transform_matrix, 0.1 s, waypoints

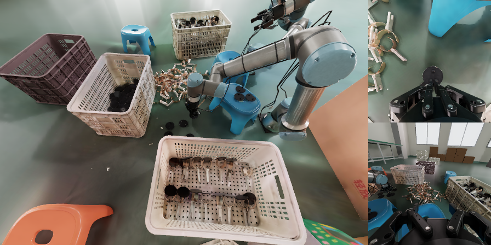R 150 -224 423, 85 -11 -52, -9 -99 6, 87. L 585 237 85, 0 0 -100, -60 80 0, 9. Camera 679 757 837, -4 -52 -85, -100 7 0
right matrix: 0.521 -0.092 0.848 0.150 0.004 -0.994 -0.110 -0.224 0.853 0.061 -0.518 0.423; gripper: 0.087
left matrix: -0.799 -0.601 -0.004 0.585 -0.601 0.799 0.002 0.237 0.002 0.004 -1.000 0.085; gripper: 0.009

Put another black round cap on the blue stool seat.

left matrix: -0.799 -0.602 -0.003 0.558 -0.602 0.799 0.002 0.225 0.002 0.003 -1.000 0.201; gripper: 0.000
